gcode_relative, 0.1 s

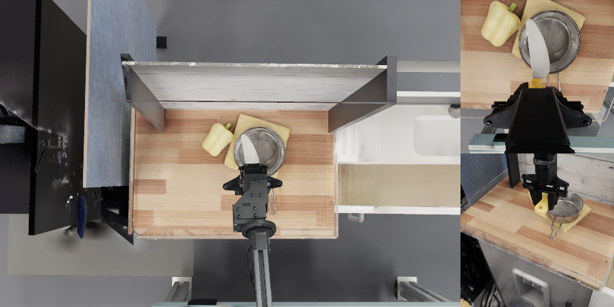R 318 22 81, -1 -2 -100, 7 -100 2, 24. Camera 323 63 1051, 5 0 -100, 2 -100 0

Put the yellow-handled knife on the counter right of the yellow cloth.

G91 G1 X1.5 Y-16.2 Z-0.5 A0.0 B0.0 C0.0 S0.0
